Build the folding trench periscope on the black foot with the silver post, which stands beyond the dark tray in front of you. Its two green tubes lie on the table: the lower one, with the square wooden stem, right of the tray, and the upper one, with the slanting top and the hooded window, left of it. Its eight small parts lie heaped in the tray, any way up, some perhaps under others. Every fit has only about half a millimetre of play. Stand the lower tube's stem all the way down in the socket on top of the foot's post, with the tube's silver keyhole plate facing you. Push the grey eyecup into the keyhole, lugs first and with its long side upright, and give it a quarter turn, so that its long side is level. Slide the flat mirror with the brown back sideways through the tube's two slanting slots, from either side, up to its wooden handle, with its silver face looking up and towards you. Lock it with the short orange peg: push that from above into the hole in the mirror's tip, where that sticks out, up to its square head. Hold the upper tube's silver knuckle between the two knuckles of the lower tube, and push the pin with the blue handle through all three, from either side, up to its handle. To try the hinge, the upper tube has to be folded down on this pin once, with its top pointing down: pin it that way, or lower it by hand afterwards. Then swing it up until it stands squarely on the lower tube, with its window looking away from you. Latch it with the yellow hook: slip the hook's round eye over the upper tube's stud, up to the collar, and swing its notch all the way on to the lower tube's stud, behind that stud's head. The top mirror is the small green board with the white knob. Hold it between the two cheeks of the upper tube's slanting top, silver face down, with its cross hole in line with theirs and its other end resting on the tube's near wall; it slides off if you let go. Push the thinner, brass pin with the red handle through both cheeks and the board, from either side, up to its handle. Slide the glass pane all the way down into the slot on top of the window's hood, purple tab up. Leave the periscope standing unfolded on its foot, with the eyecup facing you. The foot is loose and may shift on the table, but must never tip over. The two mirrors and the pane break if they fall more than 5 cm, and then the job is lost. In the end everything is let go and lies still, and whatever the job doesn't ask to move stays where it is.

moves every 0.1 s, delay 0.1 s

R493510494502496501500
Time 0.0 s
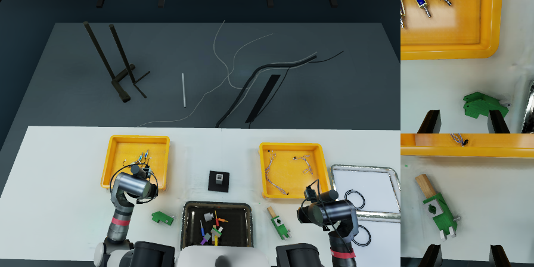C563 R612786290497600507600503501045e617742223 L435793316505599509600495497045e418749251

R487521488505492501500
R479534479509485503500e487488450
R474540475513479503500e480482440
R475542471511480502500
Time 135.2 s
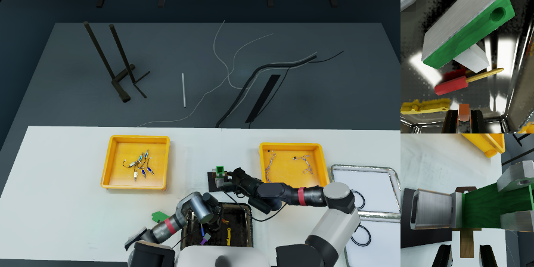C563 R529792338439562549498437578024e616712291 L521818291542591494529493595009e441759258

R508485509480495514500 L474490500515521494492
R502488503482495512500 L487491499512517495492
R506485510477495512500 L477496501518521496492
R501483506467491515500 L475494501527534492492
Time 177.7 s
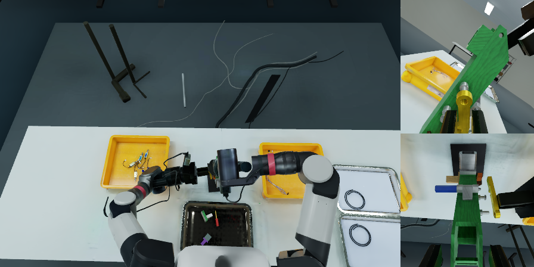C563 R519753338498593536400501492044e583678308 L507774340598488513504444417011e427737287

R501521507
R501519506
R500514504
R500510502
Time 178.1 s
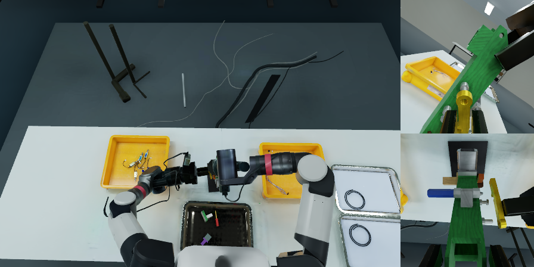C563 R519761340498593535400501492044e582682308 L507774340598488513505444417011e427737287

R500505502500501500460
R501502501500501500460
R501501500500500500465
R501501500500500500465
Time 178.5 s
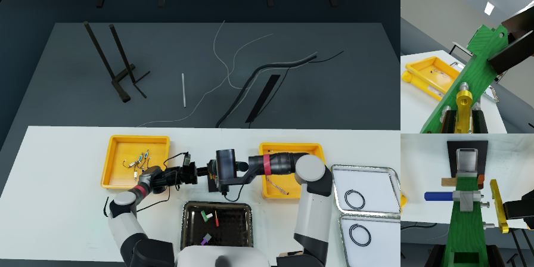C563 R519762341498593536400501492036e581683309 L507774340598488513505444417011e427737287

R501501500500500500465
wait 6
L500502500
L501503500
L503502499
L504501499
L503500499
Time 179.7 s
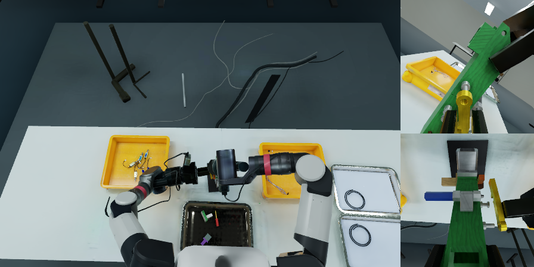C563 R519762341498593536400501492036e582683309 L508775340598488514505444417011e428737287

L502500499
L502500499
hold
hold
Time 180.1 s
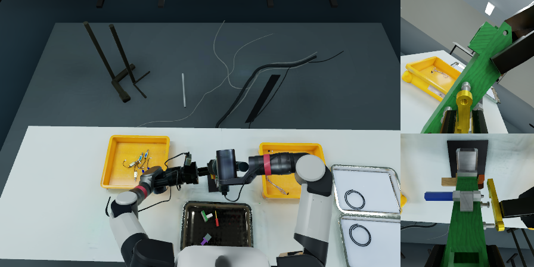C563 R519762341498593536400501492036e582683309 L509775340598488514505444417011e428737287

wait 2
L500500498
L501500498500501500490
L501501499
L502501500
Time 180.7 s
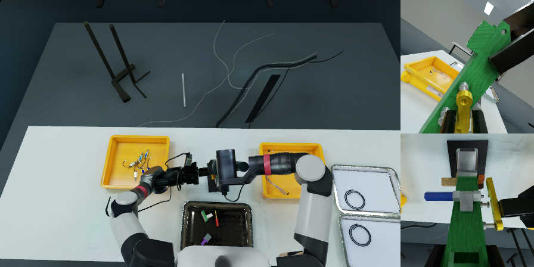C563 R519762341498593536400501492036e582683309 L509775340598488513504444417011e428737287

L503499500
hold
hold
L500499500
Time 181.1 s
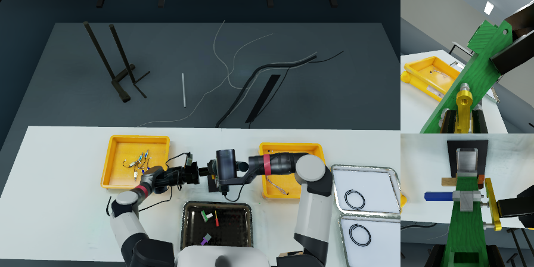C563 R519762341498593536400501492036e582683309 L510775340598488513504444417011e428737288

L500499500500501502490
L499499500500502503490
L499499500500502504490
L499499500500502505490
L499499500500503505490
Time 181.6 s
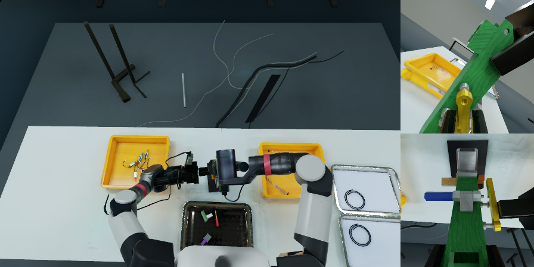C563 R519762341498593536400501492036e582683309 L510775340599493511505444417011e427735288

L499499500500503505490
L500499500500502504490
L500499500500501503490
L501500500
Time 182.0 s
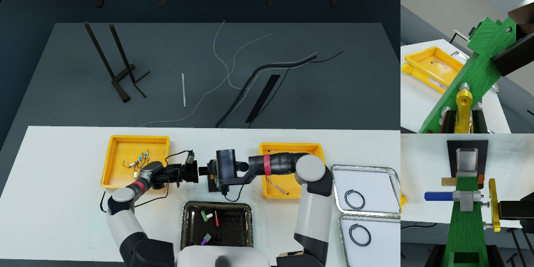C563 R519762341498593536400501492036e582683309 L510775340600499508506444417011e426732290

hold
hold
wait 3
L503500500
L505500499
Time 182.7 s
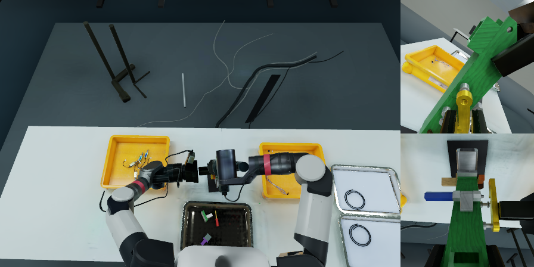C563 R519762341498593536400501492036e582683309 L510775340600500508506444417011e425732290

L505500499
L504500500
L504500500
L504500500
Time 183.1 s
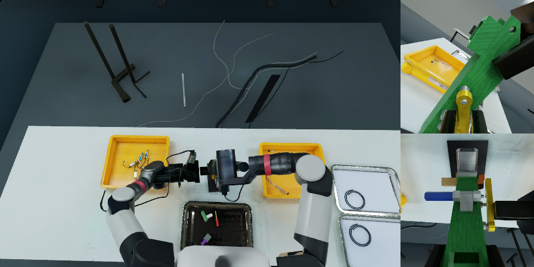C563 R519762341498593536400501492036e582683309 L511775340600500508506444417011e426732290

L502500500
hold
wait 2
L500501500505500500490
L500501501510499501490
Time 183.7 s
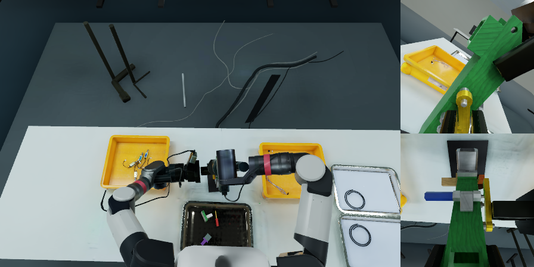C563 R519762341498593536400501492036e582683309 L512775340600500508506447416011e426732290

L500501501513499501490
L500501501514500501490
L500501502513500501490
L500501502512500501490
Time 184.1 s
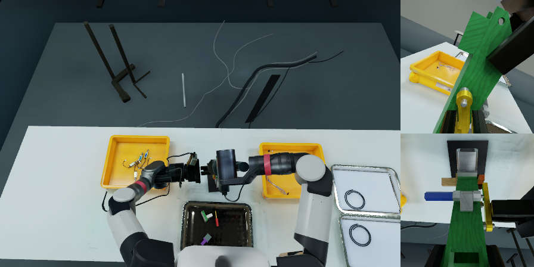C563 R519762341498593536400501492036e582683309 L512775341600500509508462408011e427733290

L500501502511500500490
L500501502510500500490
L500501501509500501490
L500500501509500501490
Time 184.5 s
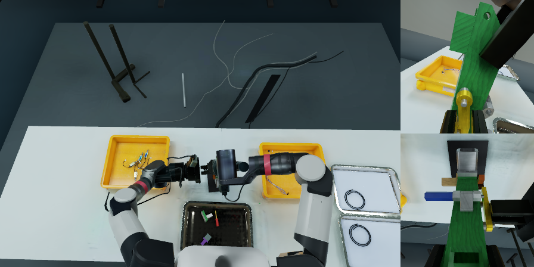C563 R519762341498593536400501492036e582683309 L512775342600499508508479403011e428734290

L500500501507500501490
L501500501505500500490
L501500501503500500490
hold
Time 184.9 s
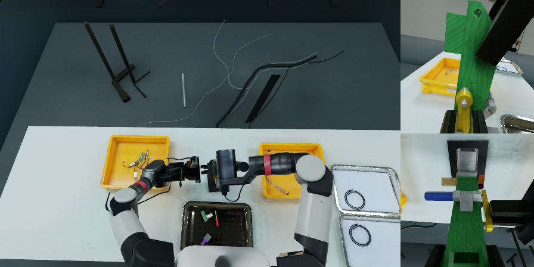C563 R519762341498593536400501492036e582683309 L512775342600500508508486401011e428734290

hold
hold
R500500500500500500514 L500500500500500500514
R500499500500500500509 L500500499500500500509
R500499500500500500508 L500500499500500500507
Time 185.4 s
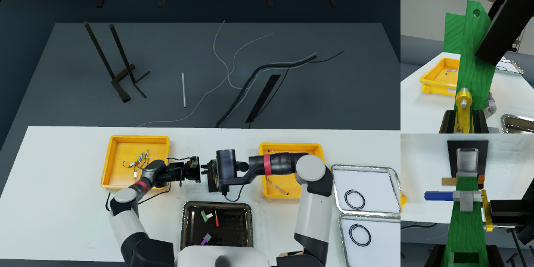C563 R519762341498593536400501492043e582683309 L512775342600499508508487401020e428734290

hold
R500487496 L488501497502500502500
R501474491 L479501493504501504500
R503473491 L477505480516503514500
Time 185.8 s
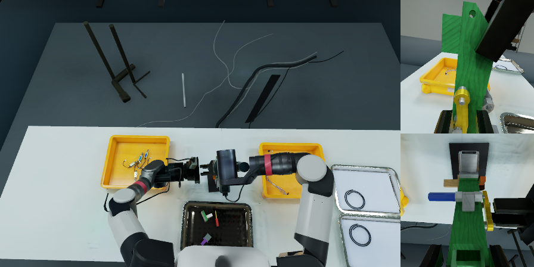C563 R520759339498594535400501492043e583682308 L510775341600501507507489401020e425733289

R507480492 L482507467527506522500
R516491493 L485506462532511526500
R521497494 L487506463534514528500
R538510492 L490505466534519528508
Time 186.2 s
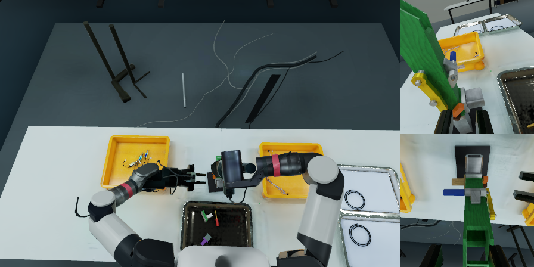C563 R524753336498593536400501492043e589678306 L503779329595531503493529405020e412720285

R551520490499500500500 L491505467532523528508
R559530488 L493504471531527526505
R559533488498500500500 L494505472529530526500
R554540481 L497508473526533526500
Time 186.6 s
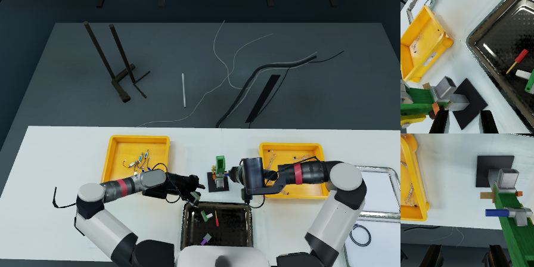C563 R544762332497594535400500491043e605680299 L499782315575566495447556437027e409701288

R548544476498500499500 L499508475524536525500
R534550466 L503512477520539524500e541477531
R524553462498500500500 L505516479517541524500e544496529
R509554455497499500500e509544493 L511520482512542522500
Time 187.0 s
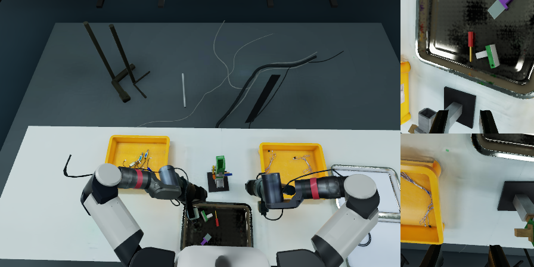C563 R561780321498594534400501491043e618689291 L498788305541590490409541494027e424687301

R500553452497499500500e502552495 L514522484508543522500
R491550453 L515526491504543522500
R491548455 L517528493501543522500e573534514
R492539463498499499500 L518530495497539520500e566545503
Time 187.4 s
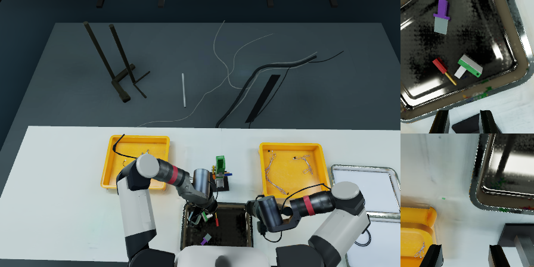C563 R560804302497595532400500490043e618709288 L503799300496599487421505561027e455694311

R493532469e495540486 L519532491493536518500
R495522480e499531485 L513530492493527514500
R496516485 L509528493494520511500
R497507495 L500523496496510507500e513534489
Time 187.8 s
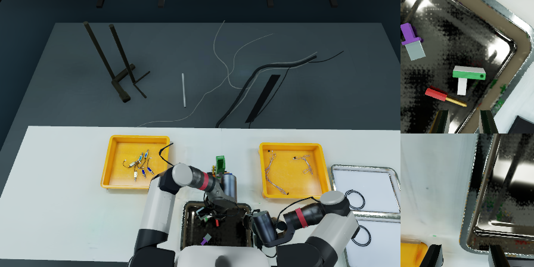C563 R558813292497595530401501489043e616721285 L509810298472595485451499587027e475708309

R499502499 L497517495499502502500e496528493
L497509496
L498503498
hold
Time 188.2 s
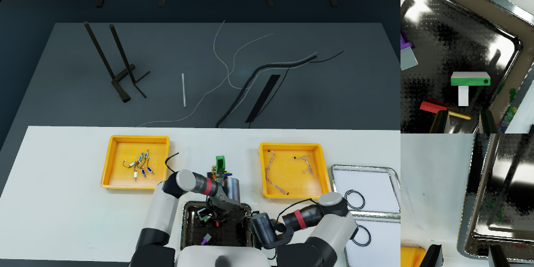C563 R558814291497595530401501489043e616723285 L509815297468593485456499590027e477716306

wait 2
L497504499
L496508497
L494513496
L494515496e493517495
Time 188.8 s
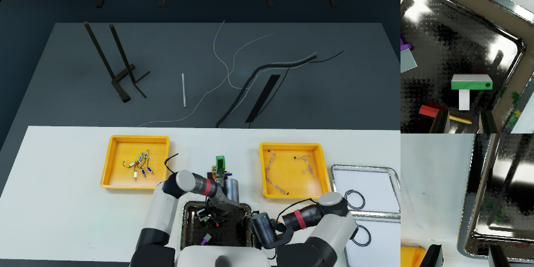C563 R558814291497595530401501489043e616723285 L508817296468593485456499590027e476718306

L494516496e492519494
L495515495
L495513498
L495512498
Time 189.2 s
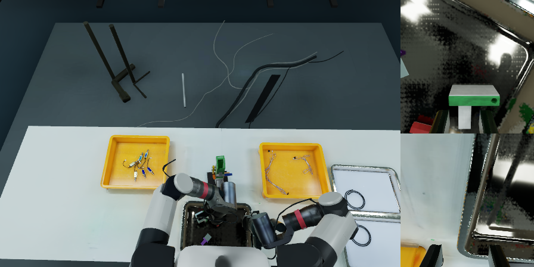C563 R558814291497595530401501489043e616723285 L505823295468593485456499590027e474723304

L497509498
L498507498e495511495
L499504500499500500473e495509496
L499501499499500500472
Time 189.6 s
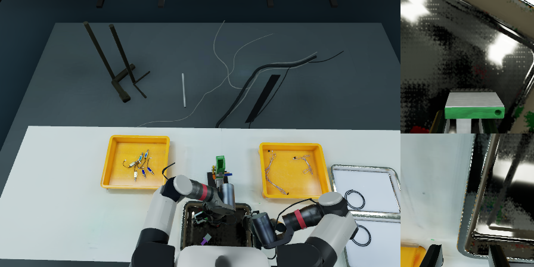C563 R558814291497595530401501489043e616723285 L504827294468593485456500590015e474726303

L499500501500500500485
L499500501500500500487
L499500500500500500487
L500500500500500500487
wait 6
L500483501500500499490
L501467502500501497490
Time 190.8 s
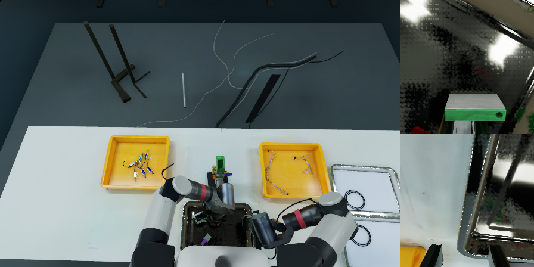C563 R558814291497595530401501489043e616723285 L504825294468593484456500590013e470724304

L507451512503507485490
L511442519505513473490
L512440525509516466490
Re503503495 L512443524511517463490
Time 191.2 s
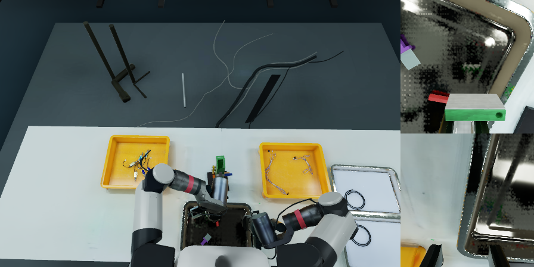C563 R558814291497595530401501489043e615724285 L508806299493599491469506595013e455712309

R486500508e492508502 L511445522514518463490
R473500514 L511446523518518463490
R453497526499499501500 L511448522521517463490
R444497532 L509449522523515464490
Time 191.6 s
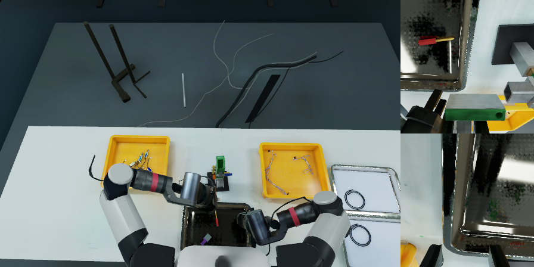C563 R551814295498596529401501490043e609727288 L514784309546588508497493600013e426700302

R435495525500498501500 L509449522525513466490
R434496511 L509448523526511467490
R449496481498498501482 L509450524524507471490
R465496458498499500482e459509505 L507453527523504475490
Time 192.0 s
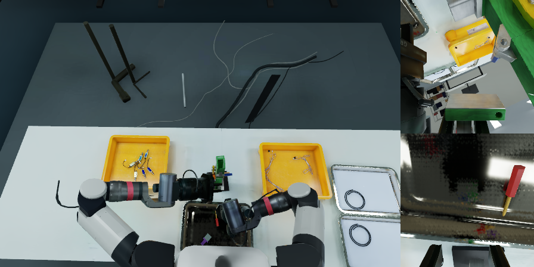C563 R526813302497596528401500489040e589732296 L520761318585549520503456590013e409701290

R479500452498499500488e466506503 L506463526517502482490
R485501460 L505474526511500487490
R493506478 L503490520506500494490
R495511488e486498502 L500505514
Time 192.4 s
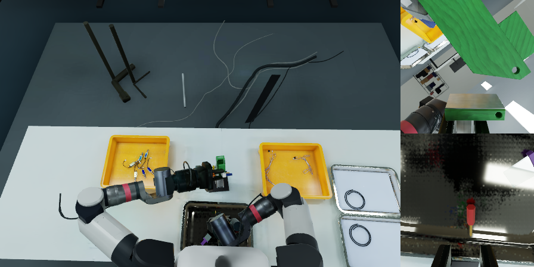C563 R518813287497596526401500488026e577735296 L522748328594522526493438578013e407709285

R499508498e491494505 L500507507
L501502502
hold
hold
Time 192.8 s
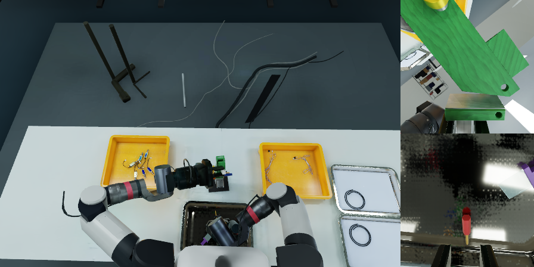C563 R517815285497596526401500488026e574734297 L522749331594521526493438578013e408710287

hold
R500506501
R500512502
R500518504
R499521504e495502498
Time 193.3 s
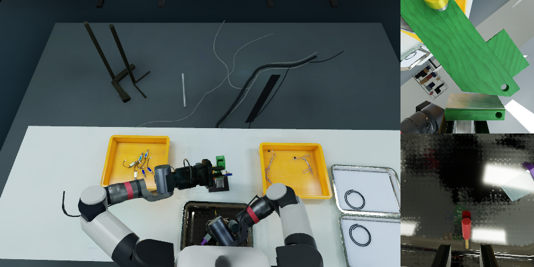C563 R517819286497596526401500488026e574735296 L522749331594521526493438578013e408710287

R500519504e495502498
R500515505
R500511503
R500508501
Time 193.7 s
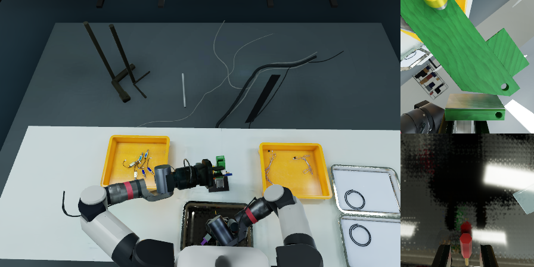C563 R517825288497596526401500488026e572736296 L522749331594521526493438578013e408710287

R500503500500499500475
R500501500500499500475
R500500500500499500487
R500500500500500500490
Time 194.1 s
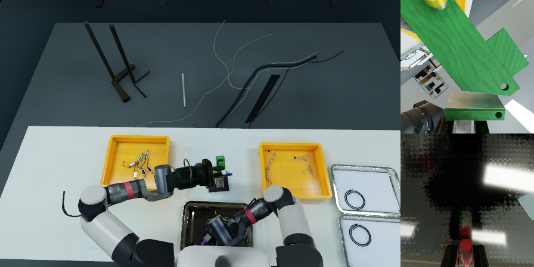C563 R517827288497597526401500487011e572737295 L522749331594521526493438578013e408710287

R500500500500500500490
R500500500500500500490
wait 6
R500485501
R501470502500499500490
R505454514499490500490
R511447524498482499490
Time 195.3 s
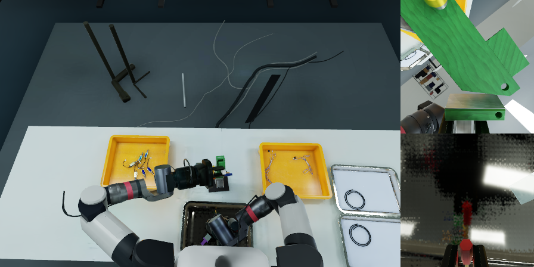C563 R518816289496597524402501480011e576729299 L522749331594521526493438578014e408710287

R515445535499477500490
R516447535499474501490
R518448538499471501490
R517449538499469501490
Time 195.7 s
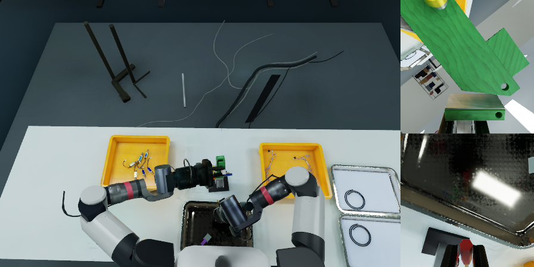C563 R525795301488598517418499443011e589706306 L522749331594521526493438578014e408710287

R518450540501469502490
R518452540502469503490
R520454542502470504490
R522455544502469505490e533475479
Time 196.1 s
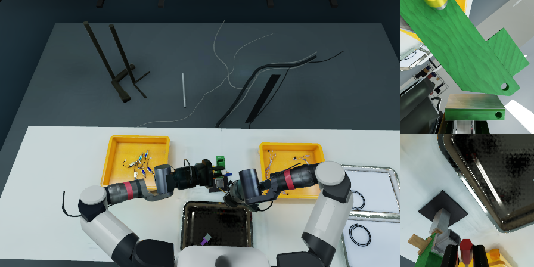C563 R531779314480597510447498415011e601688303 L522749331594521526493438578014e408710287

R524454549503467506490e530485480
R525453552504467506490e523490483
R520464539503476505490e516494488
R520464541503479506490e510497492
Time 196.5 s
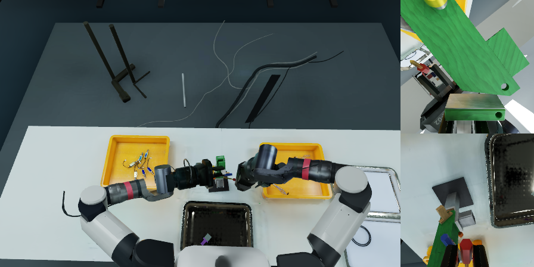C563 R538766328473596504482499402011e609682298 L522749331594521526493438578014e408710287

R520466543503481505490
R509473535502487504490
R497480526501492503490
R488490512500496501490
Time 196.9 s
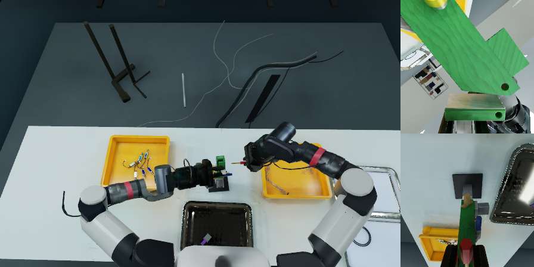C563 R544754343467594500506502400011e610681297 L522749331594521526493438578014e408710287

R485495503
R490499498
R497499500
hold
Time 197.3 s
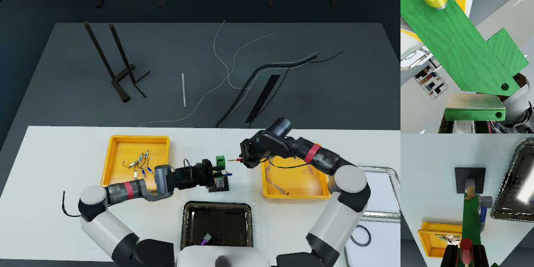C563 R541752345466594499508502400011e606681299 L522749331594521526493438578014e408710287

hold
L499501501
L498503502500499499490
L497504503
L498505503
L499505505
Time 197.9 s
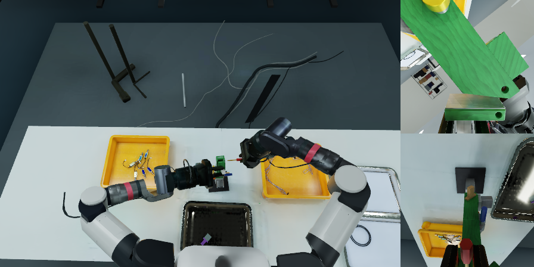C563 R540752345466594499508502400011e606681299 L522750331594520526492438578014e409711286

L499506506
L499504504
L501502502
L501502501
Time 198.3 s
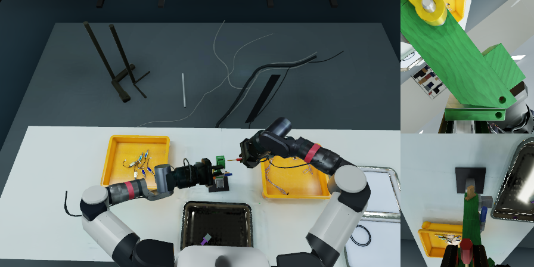C563 R540752345466594499508502400011e606681299 L522751333594520526491438578014e409711287

L501502501
L500502501500501500490
L499501501500502499490
L498501502501502498490
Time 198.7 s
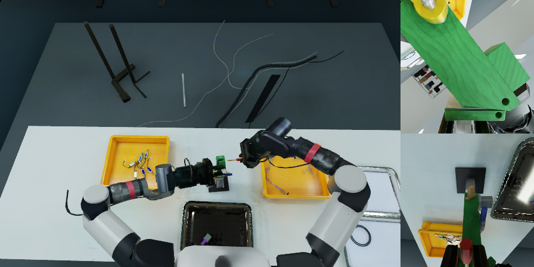C563 R540752345466594499508502400011e606681299 L523751333595519525492438578014e410712288

L498502502501502497490
L498502500500503497490
L498503500500504497490
L498502501500503498490
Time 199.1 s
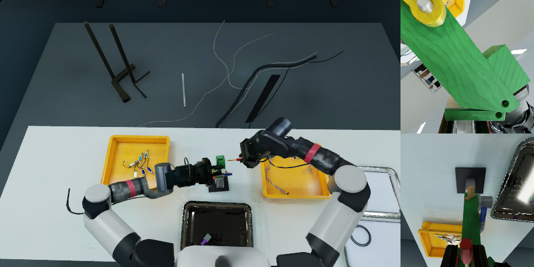C563 R540752345466594499508502400011e606681299 L522751333596515522492437578014e411712288

L498502502500502499490
L498502502
L499503503
L499505503503500500490
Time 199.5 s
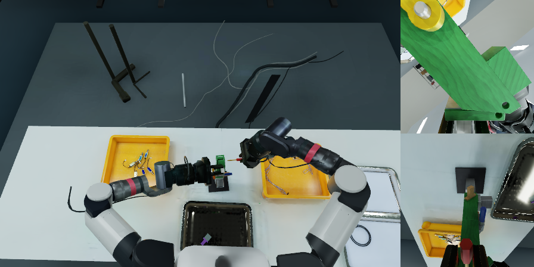C563 R540752345466594499508502400011e606681299 L522751334597514520493437578014e412712289

L498506503507500500490
L497507503508500501490
L497508504507500501490
L498507504504499501490
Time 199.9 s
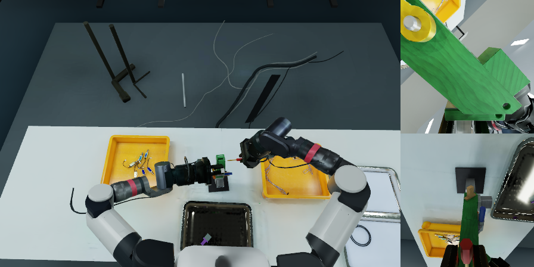C563 R540752345466594499508502400011e606681299 L522752334597511520493430571013e412714289

L497506503
L497506502
L497506502
L496506502
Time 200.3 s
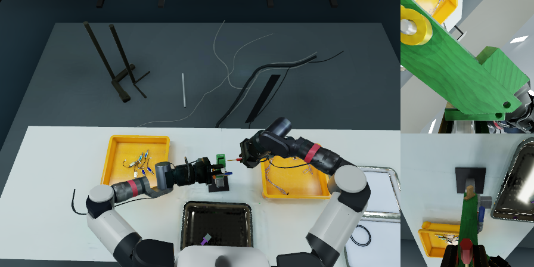C563 R540752345466594499508502400011e606681299 L523752334597510521493428569014e412715289

L496506502
L496506502
L496506502
L497505501
L497504501
L496503500
L496501499
L497500499
